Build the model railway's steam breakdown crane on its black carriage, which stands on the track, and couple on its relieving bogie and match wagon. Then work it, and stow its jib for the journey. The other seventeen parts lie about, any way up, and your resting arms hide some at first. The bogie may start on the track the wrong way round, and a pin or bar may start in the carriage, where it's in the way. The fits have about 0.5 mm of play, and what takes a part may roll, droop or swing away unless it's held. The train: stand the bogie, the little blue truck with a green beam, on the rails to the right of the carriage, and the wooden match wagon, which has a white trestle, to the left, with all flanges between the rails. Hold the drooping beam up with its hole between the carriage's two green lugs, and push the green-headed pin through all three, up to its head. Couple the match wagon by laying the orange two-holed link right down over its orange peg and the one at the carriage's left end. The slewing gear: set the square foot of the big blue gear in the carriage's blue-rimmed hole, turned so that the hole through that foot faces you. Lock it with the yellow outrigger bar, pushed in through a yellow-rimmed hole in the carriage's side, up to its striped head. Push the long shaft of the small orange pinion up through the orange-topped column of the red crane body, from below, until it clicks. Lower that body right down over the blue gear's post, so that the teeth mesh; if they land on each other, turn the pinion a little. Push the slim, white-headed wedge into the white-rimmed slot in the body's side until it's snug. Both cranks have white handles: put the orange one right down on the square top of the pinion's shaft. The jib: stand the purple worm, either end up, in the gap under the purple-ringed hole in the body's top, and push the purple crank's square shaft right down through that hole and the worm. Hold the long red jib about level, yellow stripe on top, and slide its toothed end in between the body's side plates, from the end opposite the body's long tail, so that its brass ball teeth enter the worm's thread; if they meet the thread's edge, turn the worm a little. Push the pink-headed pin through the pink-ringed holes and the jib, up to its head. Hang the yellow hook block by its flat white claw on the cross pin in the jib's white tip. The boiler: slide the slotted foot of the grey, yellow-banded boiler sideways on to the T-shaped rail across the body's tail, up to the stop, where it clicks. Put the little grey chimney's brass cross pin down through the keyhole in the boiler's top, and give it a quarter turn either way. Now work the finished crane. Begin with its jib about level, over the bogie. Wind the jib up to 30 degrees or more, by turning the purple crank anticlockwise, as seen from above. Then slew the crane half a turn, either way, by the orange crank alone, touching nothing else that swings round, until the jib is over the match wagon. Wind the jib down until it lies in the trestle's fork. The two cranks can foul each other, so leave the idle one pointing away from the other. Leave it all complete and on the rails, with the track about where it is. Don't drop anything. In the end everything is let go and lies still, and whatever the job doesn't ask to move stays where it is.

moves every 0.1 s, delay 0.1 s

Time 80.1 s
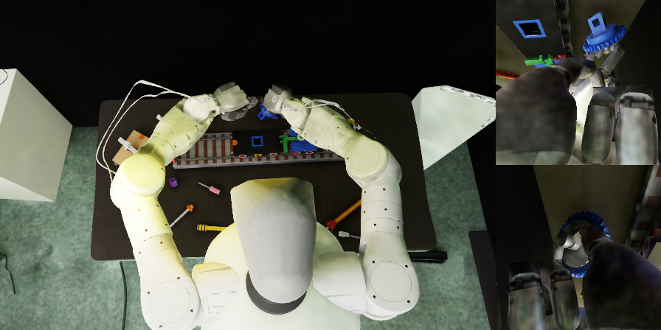C571 R518804409504592540570526433017e573721322 L494785394538591516561462569000e430715309

R500487499 L489505499
R500485499499501501490 L488506499
R500485499 L489506499
R500485499 L489506499
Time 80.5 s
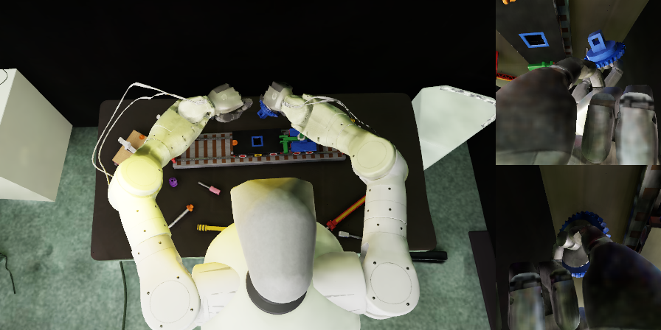C571 R517799408503592539569526432017e576717322 L490788394538591516561462569000e428716309

R500486500500500501490 L489506499
R500486500500501502490 L489505499
R500486498495503507490 L494503500
R500485498492505512490 L498501500
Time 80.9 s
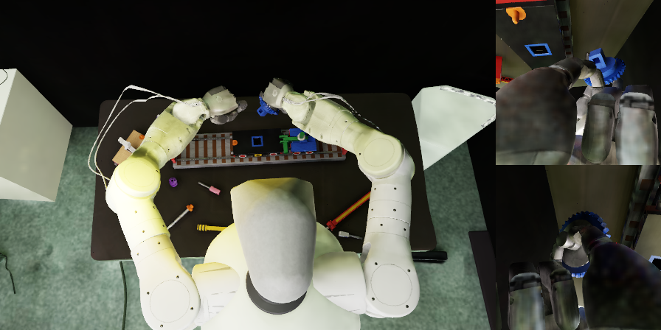C571 R517793408499594535566527430017e579714322 L486789393538591516561462569000e427717308

R501490499494504509490
R500493498494504510490
R499492498491505514490
R500492498490506515490
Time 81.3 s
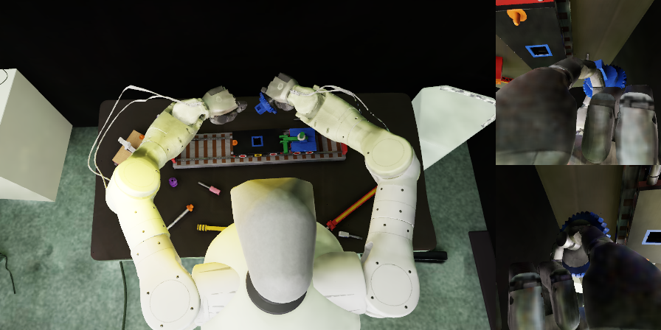C571 R517789407485596524556528422017e582714322 L486789393538591516562462569000e427717308

R499492498490506515490
R500492497490506515490
R500492497490507515490
R500492498490507515490
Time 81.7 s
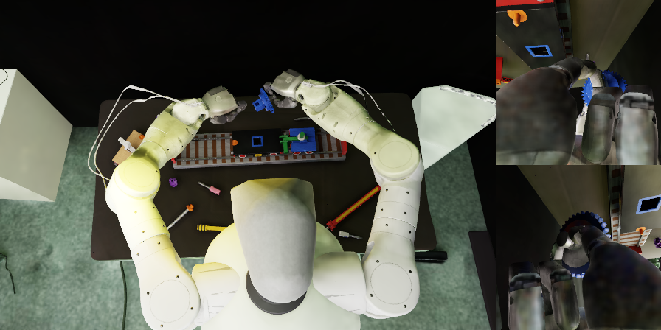C571 R516785406466593511542526413017e586717320 L486789393538591516562462569000e427717308

R499492497490506515490
R499493497490506515490
R499493497490507515490
R499493497490507514490
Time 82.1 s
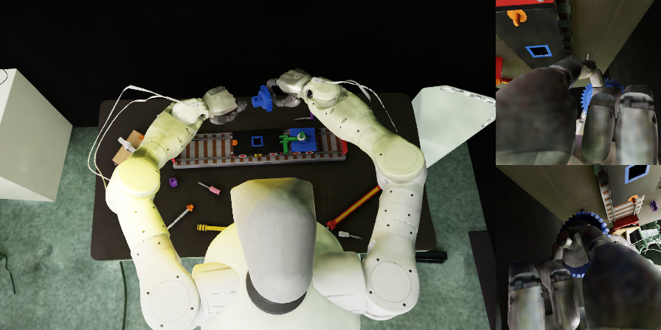C571 R515782404446584501528520406017e589720319 L486789393538591516562462569000e427717308

R499493496490507514490
R499493496490507515490
R499494496490507515490
R499494496490507514490
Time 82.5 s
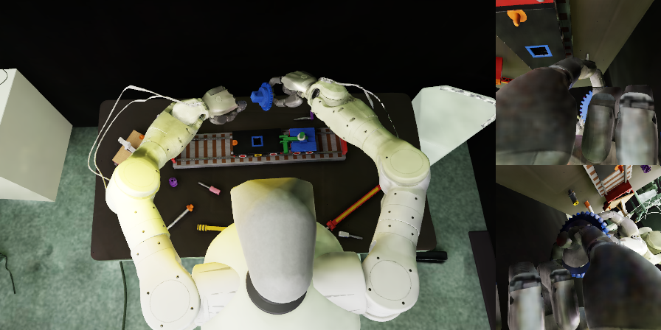C571 R515779403430571495515509402017e592724317 L486789393538591516562462569000e427717308

R499494496490508514490
R499493496489508515490
R499494496489508514490
R499494496490508514490
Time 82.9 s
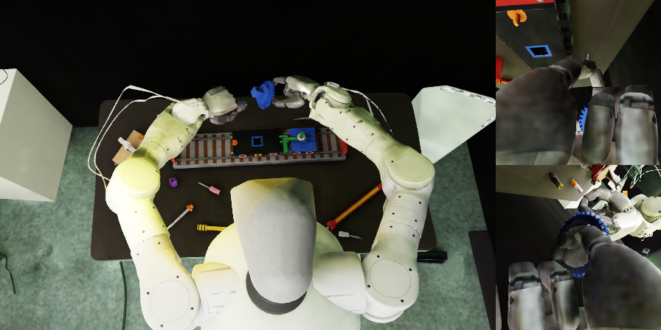C571 R514776401416554494503494400017e595727315 L486789393538591516562462569000e427717308

R499494496490507514490
R499495496490508514490
R498495495489508514490
R499495495489508514490
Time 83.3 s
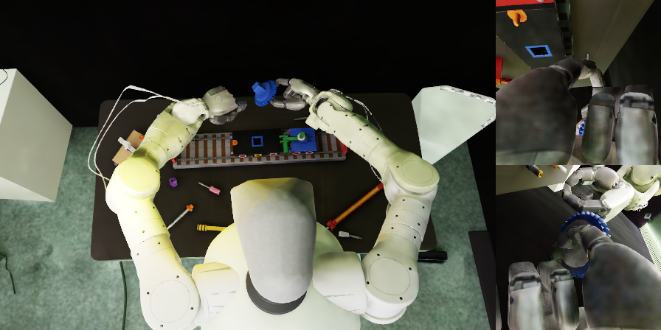C571 R513774399406535497495477403017e598731312 L486789393538591516562462569000e427717308

R499495496490508513490
R499498498494505507490
R499497498495504507490
R499496497493505509490
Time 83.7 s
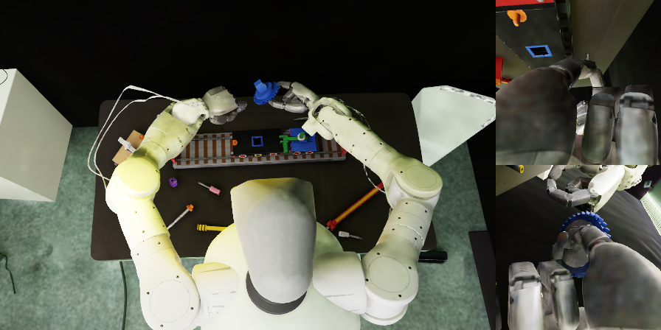C571 R512772398402521502491465407017e600733310 L486789393538591516562462569000e427717308

R500498497493505508490
R499497498494505508490
R499497498494505508490
R499498497494505507490
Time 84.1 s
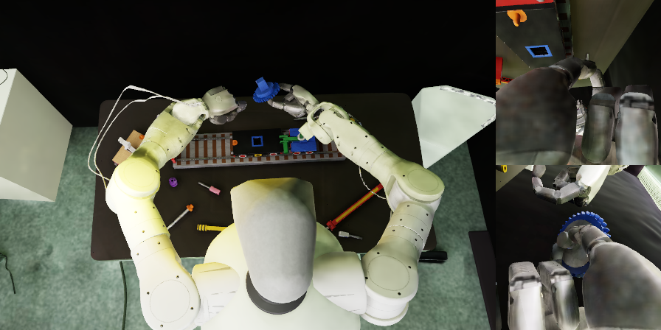C571 R512771396401509508489454412017e602736308 L486789393538591516562462569000e427717308

R500498498495504506490
R500498498495504506490
R499498498495504506490
R499498498495504506490
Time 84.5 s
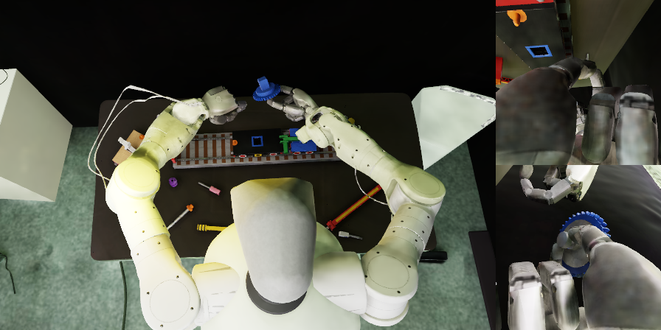C571 R512770395401502513488446417017e603737306 L486789393538591516562462569000e427717308

R499498498494504506490
R500499498496502504490
R500498498497503504490
R499497498495504506490
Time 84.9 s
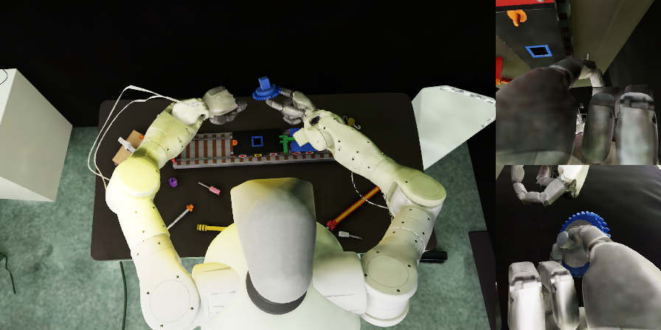C571 R511769394402496518488440421017e604739305 L486789393538591516562462569000e427717308

R499498498494504506490
R500498498494504506490
R500499499497503504490
hold
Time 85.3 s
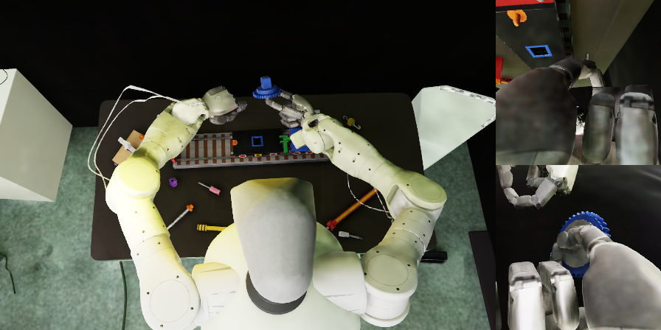C571 R511769394403490524489433427017e604740303 L486789393538591516562462569000e427717308

hold
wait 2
R499498498495503505490
R498497495490507511490
R498498494488508513490
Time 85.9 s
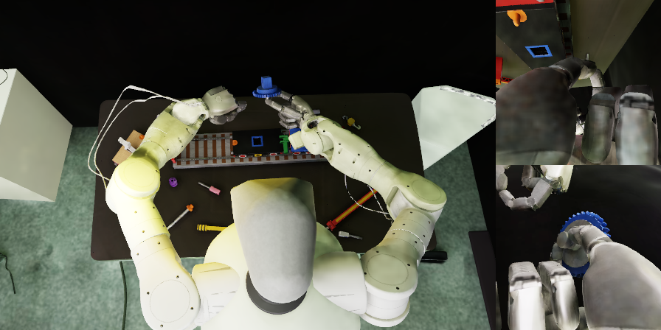C571 R510767393406484530491427433017e604742302 L486789393538591516562462569000e427717308

R498498495488508512490
R498498495488508512490
R497498494488508513490
R497499494487508512490
